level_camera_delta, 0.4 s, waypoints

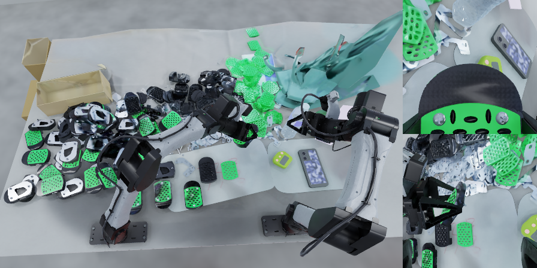R 306 646 374, -52 70 50, 82 57 6, 89. L 172 791 430, 78 62 6, 52 -59 -61, 65. Camera 924, -1 88 47, 100 1 0

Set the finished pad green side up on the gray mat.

R497505492494499504501 L520547489526511538487
